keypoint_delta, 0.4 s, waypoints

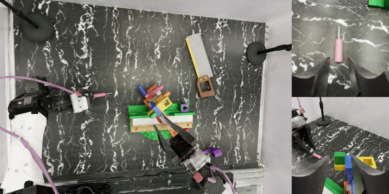R 142 495 -122, -61 -12 79, 79 -1 61, 39. L -95 683 -43, 89 44 15, 17 -1 -98, 31. Camera 723, 18 98 -7, 98 -18 0

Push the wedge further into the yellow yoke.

R500500500500500500500500500 L500494500500502496499500505
